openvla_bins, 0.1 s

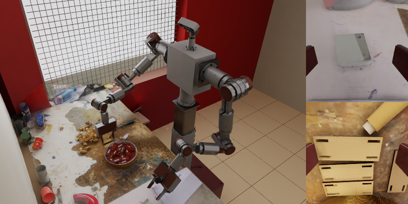R -345 280 1867, 0 82 57, 81 -33 48, 83. L 5 503 1365, -61 79 6, -53 -46 71, 84. Base. Camera 1316, 0 -83 -56

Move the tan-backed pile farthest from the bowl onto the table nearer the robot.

127 128 128 128 128 128 255 128 128 128 128 128 128 255 128 128 128
